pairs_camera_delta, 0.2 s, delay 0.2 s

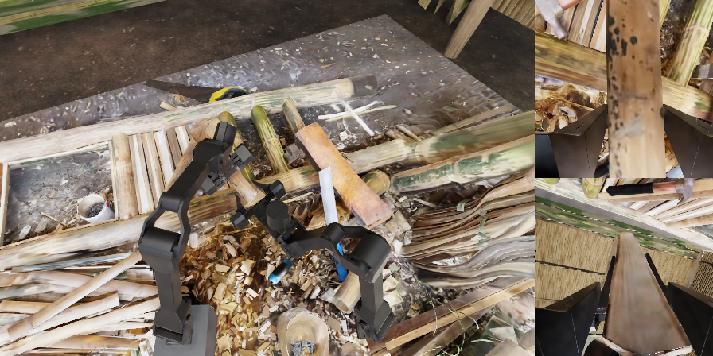R -68 37 905, -58 -61 54, -77 62 -12, 62. L -119 -12 953, 8 20 98, 77 -64 6, 43. Camera 1100, 1 -56 -83

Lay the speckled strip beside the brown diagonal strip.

R: position x=+24 y=-1 z=-56 grip=+24 | L: position x=+0 y=+0 z=+0 grip=-43
